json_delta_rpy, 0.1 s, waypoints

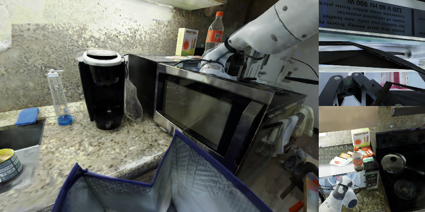R 782 9 78, 89 9 -44, -11 99 -1, 79. Camera 338 583 365, 61 -66 -43, -71 -70 7

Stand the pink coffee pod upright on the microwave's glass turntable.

{"arm": {"position": {"x": -59.2, "y": 4.5, "z": 38.0}, "rotation": {"roll": 0.3, "pitch": -0.2, "yaw": -0.1}, "grip": 1.00}}
